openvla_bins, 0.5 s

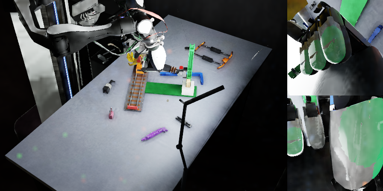R -14 -147 1379, -35 -11 93, -68 -66 -33, 25, tips 34 98 72, 35 47 77, 22 75 8, 38 73 -4, 53 71 -16. L 7 -176 1392, 13 60 -79, 48 66 58, 12, tips 28 -91 77, 26 -52 78, 19 -74 16, 36 -73 4, 52 -73 -7. Camera 1044, 0 -71 -70

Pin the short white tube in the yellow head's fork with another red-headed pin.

135 131 105 127 128 127 108 128 131 129 128 125 129 128 128 128 128 128 128 128 128 128 128 128 128 128 128 128 0 128 128 128 128 128 128 128 128 128 128 128 128 128 128 128
